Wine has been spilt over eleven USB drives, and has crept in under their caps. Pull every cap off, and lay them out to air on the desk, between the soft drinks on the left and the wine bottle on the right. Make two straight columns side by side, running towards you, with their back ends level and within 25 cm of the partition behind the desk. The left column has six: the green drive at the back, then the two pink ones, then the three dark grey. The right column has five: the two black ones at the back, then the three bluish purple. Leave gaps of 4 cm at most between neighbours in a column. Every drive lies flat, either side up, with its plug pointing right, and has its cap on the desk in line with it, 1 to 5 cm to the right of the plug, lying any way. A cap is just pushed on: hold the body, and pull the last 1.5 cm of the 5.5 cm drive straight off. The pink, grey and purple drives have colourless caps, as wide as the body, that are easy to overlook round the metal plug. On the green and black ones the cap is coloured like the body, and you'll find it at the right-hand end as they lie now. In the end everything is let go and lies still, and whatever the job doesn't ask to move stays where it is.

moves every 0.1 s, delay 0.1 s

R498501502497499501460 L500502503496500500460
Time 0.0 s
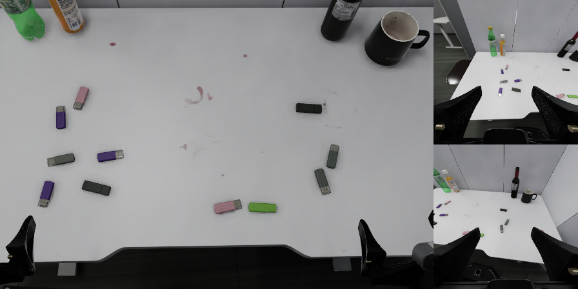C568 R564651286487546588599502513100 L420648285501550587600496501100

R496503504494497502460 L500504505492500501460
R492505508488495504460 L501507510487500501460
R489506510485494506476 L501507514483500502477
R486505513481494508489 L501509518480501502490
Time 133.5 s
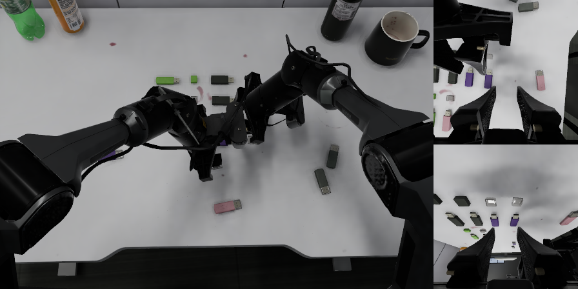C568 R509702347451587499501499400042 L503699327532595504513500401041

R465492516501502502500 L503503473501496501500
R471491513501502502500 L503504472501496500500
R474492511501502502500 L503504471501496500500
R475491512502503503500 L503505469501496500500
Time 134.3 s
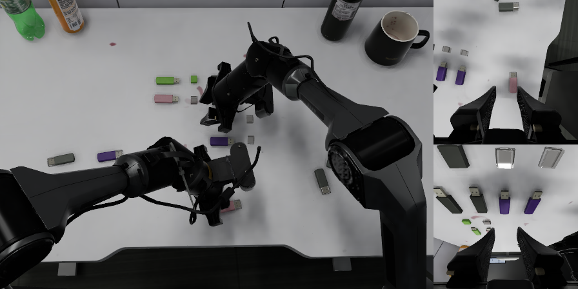C568 R496703353451587500499499400042 L505700309532595508523501403041

R491492505501501502500 L500508487
R491492504501501502500 L500505492
R491492504502501503500 L500506495
R491491504502502503500 L500508497
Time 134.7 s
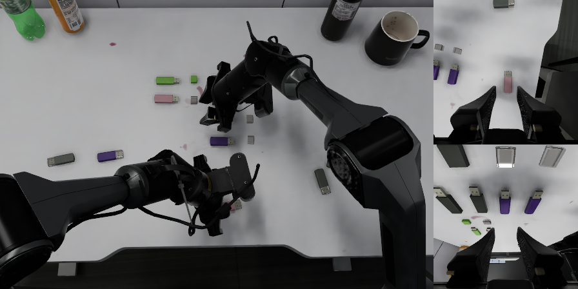C568 R495703353451587499499499400042 L505702306532594509523501403041

R491491504502501503500 L500510497
R491491504502502502500 L499513497
R491491504502501502500 L498514496
R491491504502501502500 L498512496
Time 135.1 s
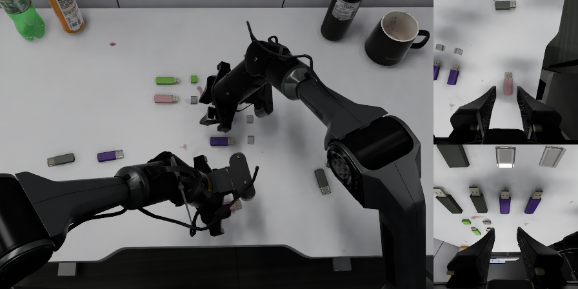C568 R495703353452587499499499400042 L506703306534594510525502403041

R492491505502501503500 L498510496
R491491505502502503500 L498508496
R492491505502502503500 L498508496
R492491505502502503500 L498508496
R492491505502501502500 L498508496
R492491505502501502500 L498508496
R492491505502502503500 L498508496
R491491505502502503500 L498508496
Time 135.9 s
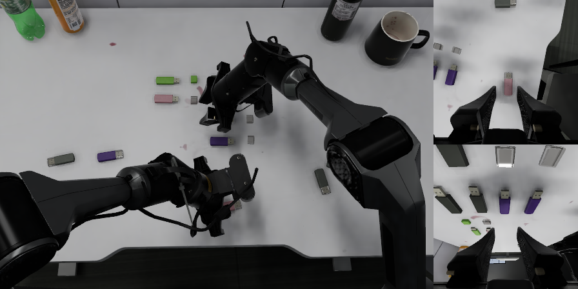C568 R495703353452588499499499400042 L506704306533594510525501403041

R492491505502501503500 L498506497
R492491505502501503500 L498503498
R492491505502502502500
R492491505502502502500
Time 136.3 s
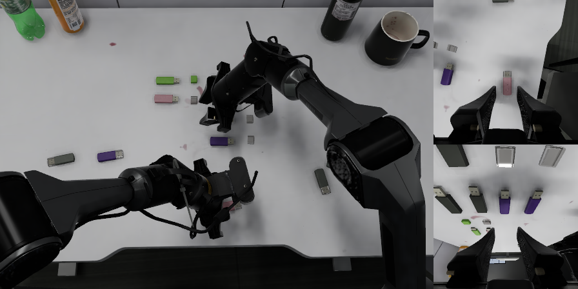C568 R495703353452588499499499400042 L505706305532594509524501403041

R492491505502502503500
R491491505502501503500
R491491505502501503500 L500506499
R492491505502501503500 L500510498
R492491505502502503500 L500510498
R492491505502502502500 L500510499
R492491505502502502500 L500509500
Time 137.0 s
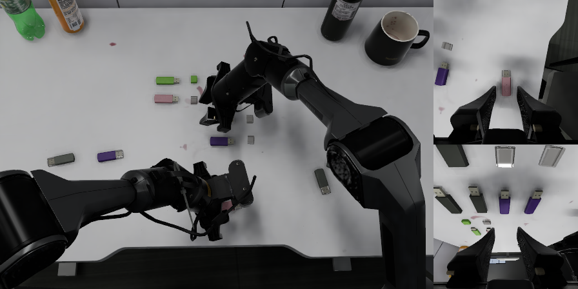C568 R495703353452588499499499400042 L505708305532594509524501403041

R492491505502501503500 L500508500
R491491505502501503500 L500507500
R491491505502501503500 L500505500500500500491
R492491505502501503500 L500504500500500500491
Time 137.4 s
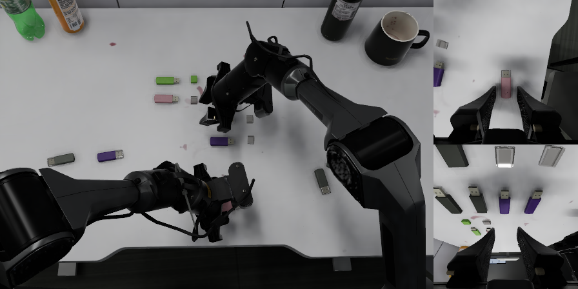C568 R495703353452588499499499400042 L505711305532594509524501403039

R492491505502501503500 L500500500500500500487
R492491505502501502500 L499498500500500501491
R492491505502501503500 L499499500499499501481
R492491505502501503500 L499499499499500501485
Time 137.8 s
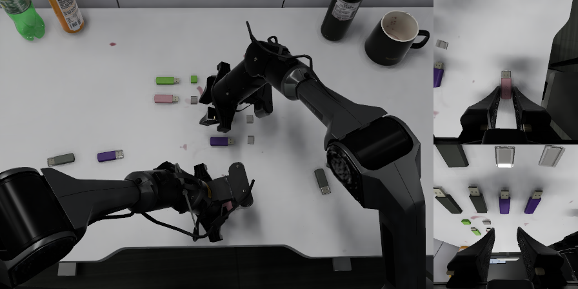C568 R495703353452588499499499400042 L506711305533594510524502403022

R492491505502501502500 L499499499499500501490
R492491505502501502500 L499499499499500501490
R492491505502501503500 L499499499499500500490
R491491505502501503500
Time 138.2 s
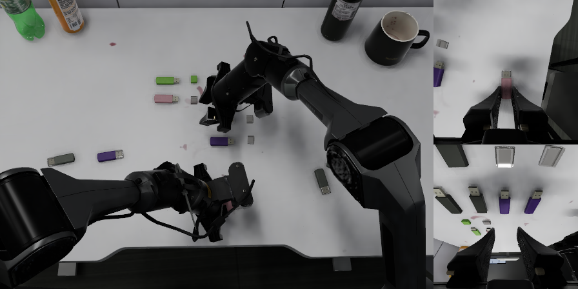C568 R495703353452588499499499400042 L506711305533594510524502403019

R491491505502501503500
R492491505502501503500
R492491505502501503500
R492491505502501502500
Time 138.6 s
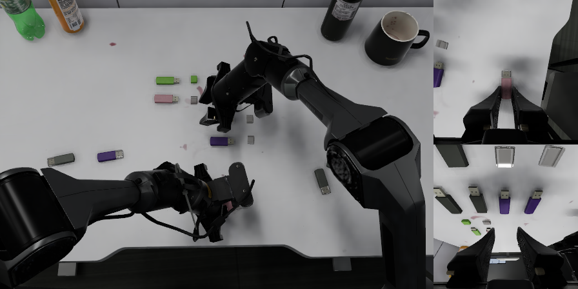C568 R495703353452588499499499400042 L506711305533594509524501403019

R492491505502501503500
R492491505502501503500
R492491505502501502500
R491491505502501503500
R492491505502501503500
R492491505502501502500
R492491505502501503500
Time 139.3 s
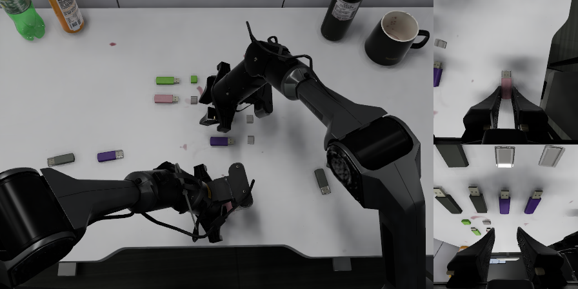C568 R495703353452588499499499400042 L505711304532594509524501403019

R492491505502501503500
R492491505502501502500
R492491505502501503500 L501487501
R492491505502501503500 L501474501
R492491505502501503500 L496469509500500501490
R492491505502501503500 L492469518501501502490
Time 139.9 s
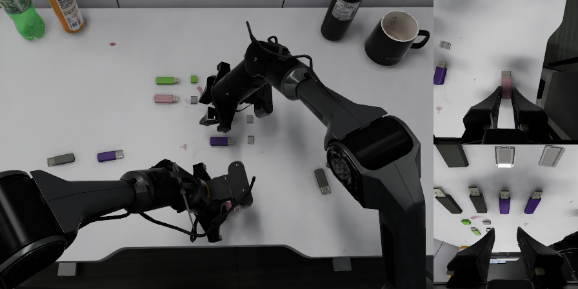C568 R495703353452588499499499400042 L505707304532594508523500403019

R491491505502501502500 L485479528501501502490
R491491505502501503500 L480487535501502503490
R492491505502501503500 L482493531501503502490
R492491505502501503500 L482495531501504502490
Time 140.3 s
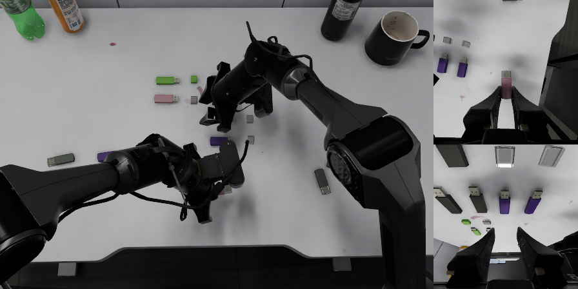C568 R495703353452588499499499400042 L499701312529595507523500403019

R492491505502501503500 L481497534500504501490
R492491505502501503500 L481499534499504501490
R491491505502501502500 L479501536499504501490
R492491505502501502500 L478501536499504501490
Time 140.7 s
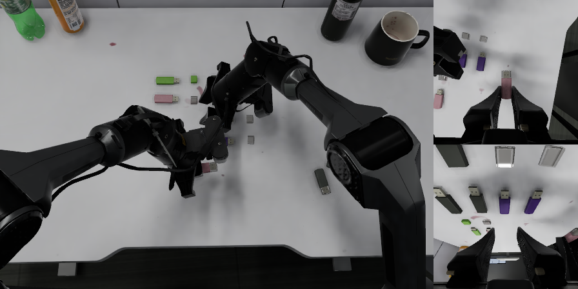C568 R495703353452588499499499400042 L492699323528596506519501402019

R492491505502501503500 L478501535499504500490
R491491505502501503500 L478501535499505499490
R491491505502501503500 L478501535500506499490
R492491505502501503500 L479501534500506499490
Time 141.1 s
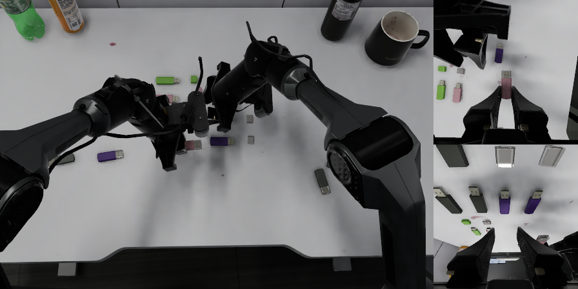C568 R495703353452588499499499400042 L484699334528596504515500401019

R492491505502501503500 L478503535500507498490
R492491505502501503500 L478504536501507497490
R492491505502501502500 L481504531501507497490
R491491505502501502500 L484509527501506497490
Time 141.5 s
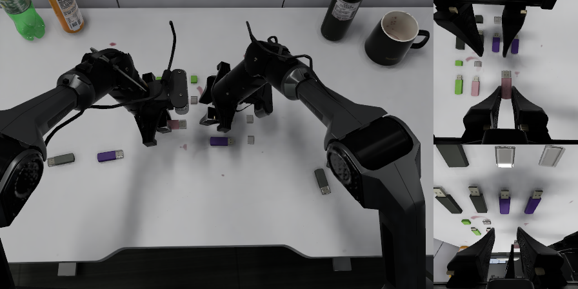C568 R495703353452587500499499400042 L476699347531595503508501400019

R492492504502501502500 L486515524501506497490
R482502503 L492520516501504498490
R474509503 L496520509
R470513503 L500517505
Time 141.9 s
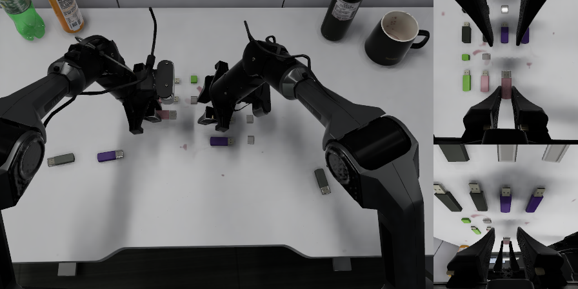C568 R493704353451587499500499400042 L472703352533594502503501400019

R471511503501502502500 L502515504
R476507505502503503500 L502513504
R483501506502503503500 L501511502
R484499507502503503500 L501508501
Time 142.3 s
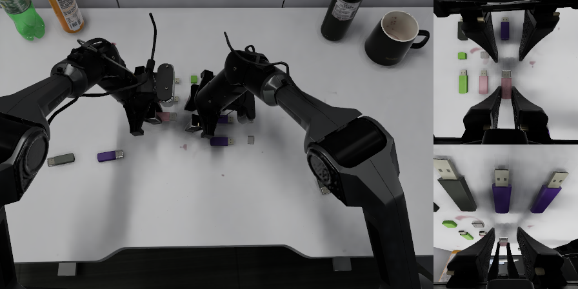C568 R487710352452588498501498400042 L472707352534594502502501400019

R483498507502503503500 L501506501
R483498506502502503500 L501505501
R483498505502502503500 L501505501
R484498505502502502500 L500505501
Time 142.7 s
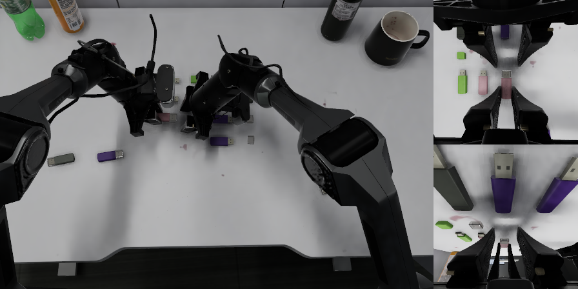C568 R485711352452588499501499400042 L472707352534594502502501400019

R484498505502503502500 L500504501
R485499504501502502500 L500503501
R489499504 L500502500
R492499503 L500502500
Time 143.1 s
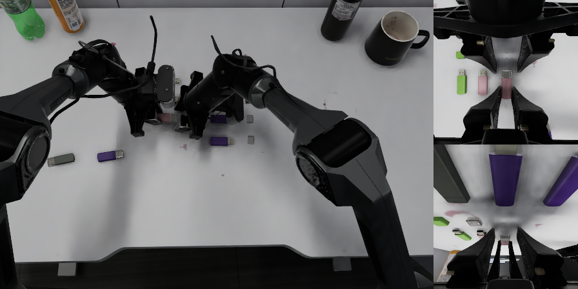C568 R482712353451587500500499400042 L472708353534594502502501400019

R494499503
R494499502
R494499502
R494499502
R494499502
R494499502
R494499502
R495499501
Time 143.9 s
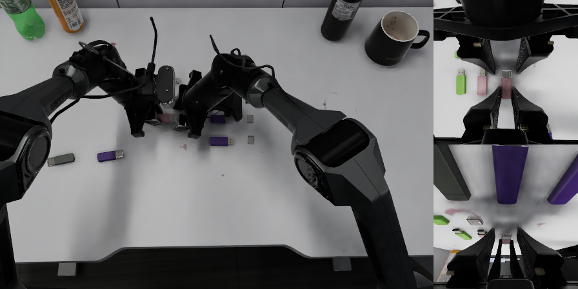C568 R481712353451587500499500400042 L472708353534594502502501400019

R497499501
R498500501
hold
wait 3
R499499501501501501488
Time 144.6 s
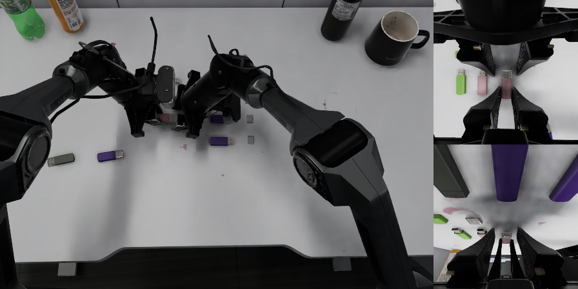C568 R480712353450587500499500400042 L472709353534594502502501400019

R499498500501501500488
R500498499500500500473
R500498498499500500479
R501498499500500500490
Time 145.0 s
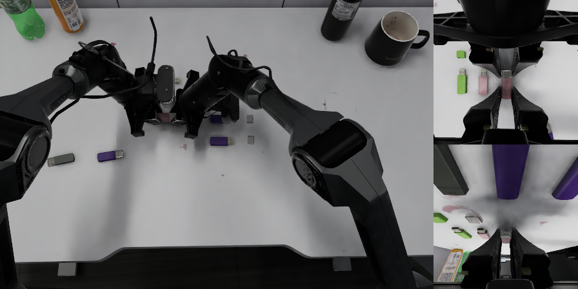C568 R479712354450587501499501400019 L472709353534594503503502400019

R502498499500500500492
R502498499500500500492
R502498499500500500492
R504498499
R507498499
R510498499
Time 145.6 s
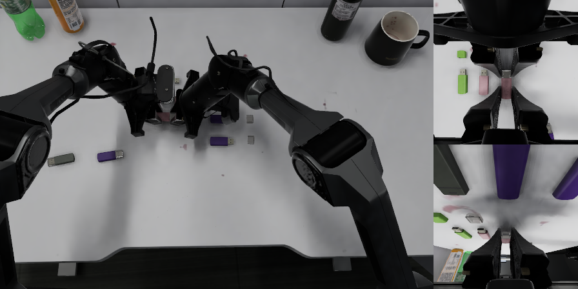C568 R479712354450587502498501400018 L472709353534594503503502400019

R512498498
R514498498
R517498499
R521499501 L499500501
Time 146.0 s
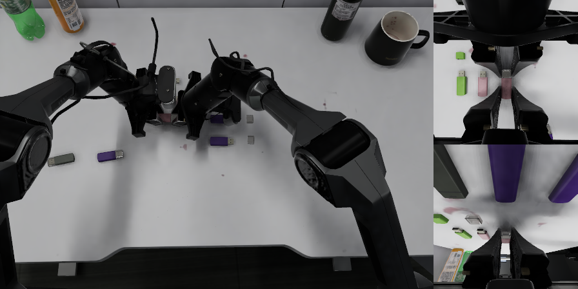C568 R481712353450586502498501400018 L473709353534594502502502400019

R523500502 L498501502
R519500502 L498501502
R516500500 L499503501
R515501499 L499504502
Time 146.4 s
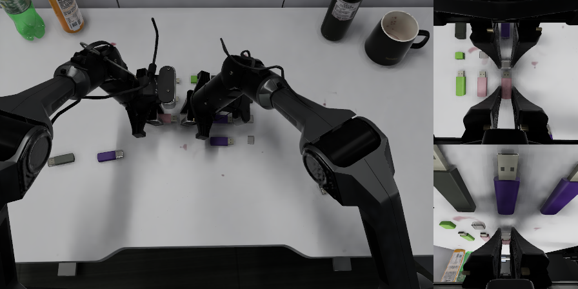C568 R485712353450587502499501400018 L472709353534594502502501400019

R514501500 L498504502
R514503500 L498506502
R513505500 L499506503
R512503500 L499503503
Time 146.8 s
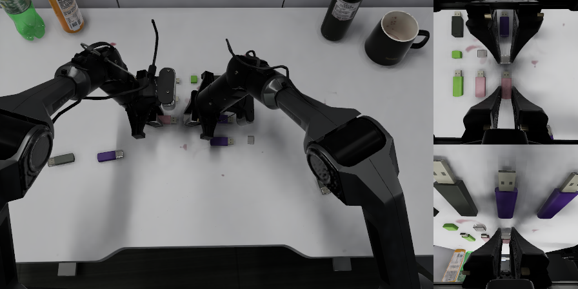C568 R487712353449586502499501400018 L472710352534594501502501400019

R510501500 L500499503
R510501500 L500498503
R510501500 L500498503
R509501499 L500498504
R509501499 L500498504
R509501500 L500498504
R509501499 L500498504
R509501499 L500498504
R509501499 L500498503
R508501500 L500499502
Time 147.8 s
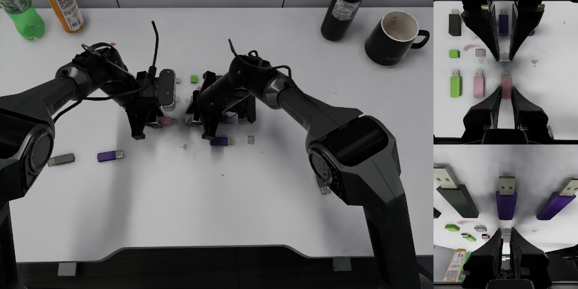C568 R488712353449586502499501400018 L472711352534594501502500400019

R508501500 L500499502
R507501500
R506501499
R506501499
R505501499
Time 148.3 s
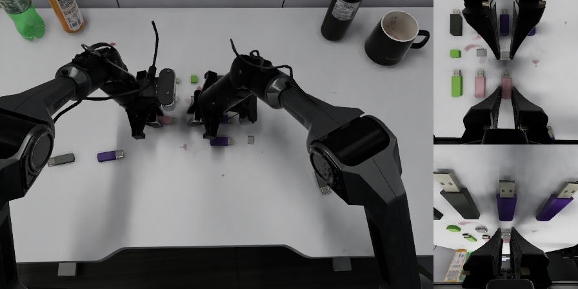C568 R489712353449586502498501400018 L472711352534594501502501400019

R505501499
R505501499
R505501499
R505501499
R504501500
R502501500
hold
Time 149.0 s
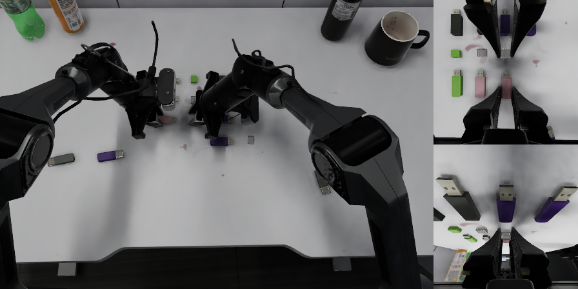C568 R489712353449586502498501400018 L472711352534594502502501400019

hold
hold
R501500500500500500519 L500499500500500500518
R501500500500500500519 L500499500500500500518
R501501500500500500513 L500499500500500500511
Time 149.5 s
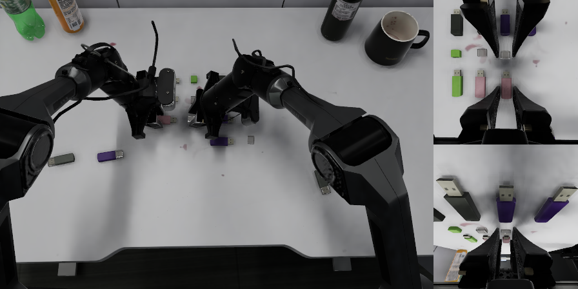C568 R490712353449586502498501400029 L472711352534594502502501400030

hold
hold
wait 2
R503488500 L498487500500500500506
R505475500 L495475500500500500506
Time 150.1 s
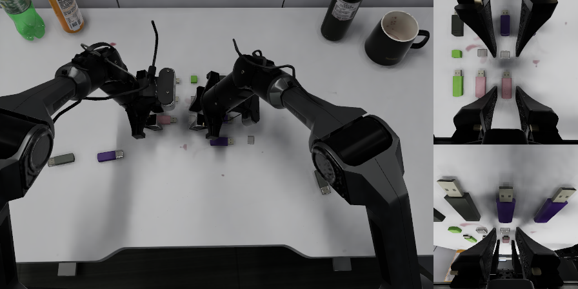C568 R490712353450586502498501400036 L472710353534594502502501400037

R509470500501498499506 L486471491499500499500
R511467499502496498506 L478473481498501497500
R510472499503495498500 L476481476498502497500
R516479497504492497500 L475489470498502495500
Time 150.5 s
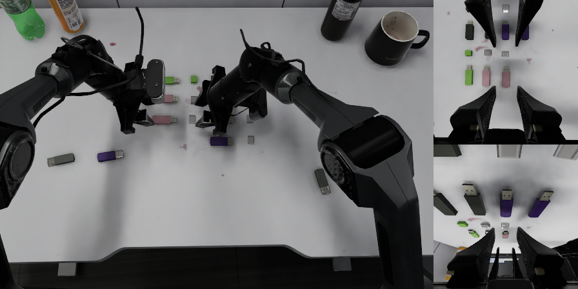C568 R494706353452587501501501400042 L467701351536593504503503400041

R521485495505488496500 L475494467498501494500
R519489495505488496500 L479497472498501495500
R525491494506485495500 L489499484
R531492493507481494500 L497500494
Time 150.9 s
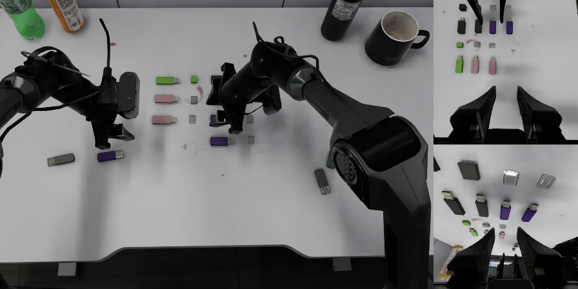C568 R501703352456590499511505401042 L459698342541591502503501400041

R538492492507478493500 L500500497
R540492492507477493500 L501501498
R541493491507476493500 L501501498
R541493491507476493500 L501502497
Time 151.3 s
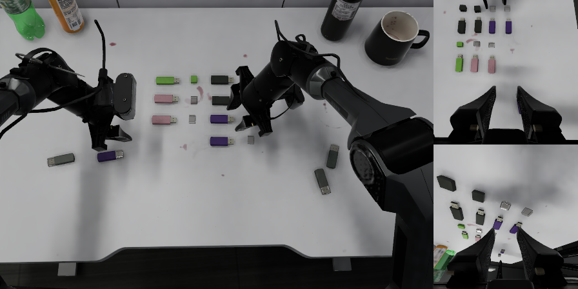C568 R513703350463593495533509406042 L458697341541591502503501400041

R527493494505483496500 L501502497
R527493494504483496500 L501502497
R531493493504481495500 L501501498
R524492495503484496500 L501501498
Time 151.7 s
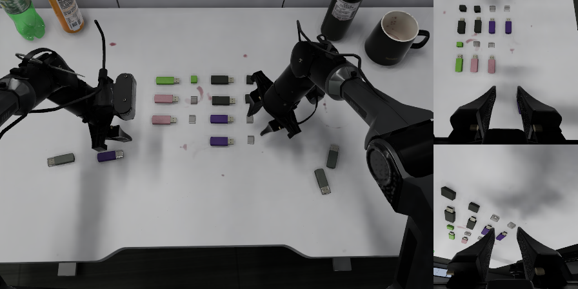C568 R524703347469595492552510415042 L459697341541591502503501400041

R528493495503483496500 L501501498
R532493494503481496500 L501501498
R526493495503484497500 L501501498
R529493494502483496500 L501501498
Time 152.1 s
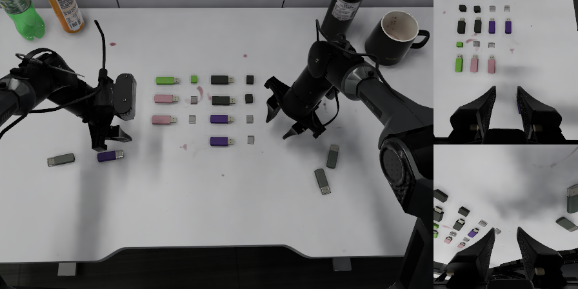C568 R534703345475596489567509427042 L459697341541591502503501400041

R533493494502481496500 L501501498
R527494495501484497500 L501501498
R530494494501483497500
R533494493501481497500
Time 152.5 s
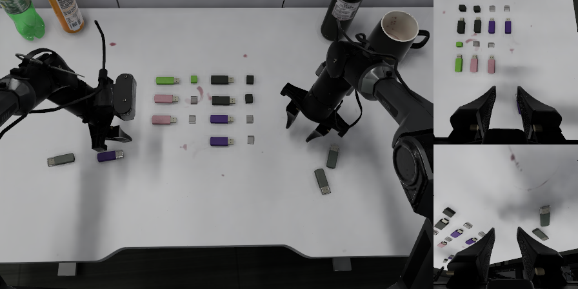C568 R544703343481597485580507440042 L459698341542591502503501400041

R528493495501484497500
R529494495500484497500
R527495495500485498500
R527496495499485498500
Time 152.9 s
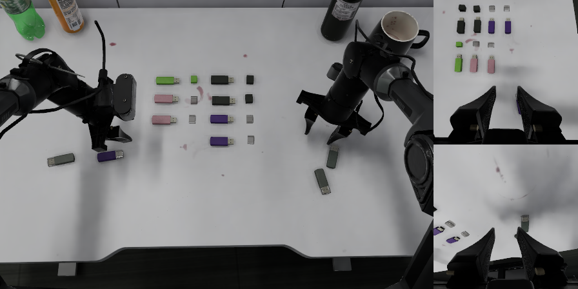C568 R554703341486597482589504454042 L459698341542591502503501400041

R517495497500490499500
R513497498500492499500
R511499499499493499500
R511500499499493499500
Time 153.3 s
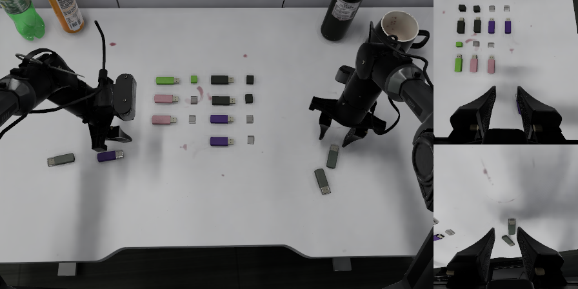C568 R561704339489597479593503464042 L459698341542591502503501400041

R509500499499494499500
R505503500499495500500
R501505500499497500500
R500507500
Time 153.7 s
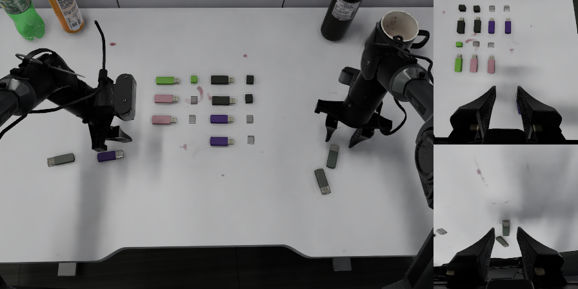C568 R563705339491597478595502469042 L459698341542591502503501400041

R499507501499499500500
R499506503
R499503504
R499501505
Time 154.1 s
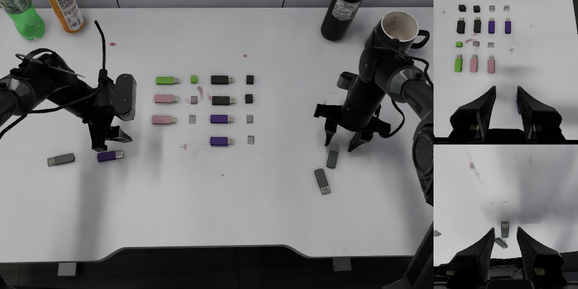C568 R564707337491596475595501470042 L459698341542591502503501400041

R499499505
R498499505
R498499505
R499499505
R498499505
R498499505
R498499505
R498498505
R498498505
R498499504
R499499504
R498503505
R498507506
R498508506
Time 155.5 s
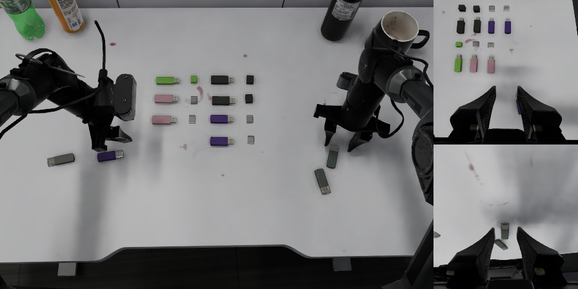C568 R564708338491596475595501470042 L459698341542591502503501400041

R498508505
R498507505
R498506504
R498506503
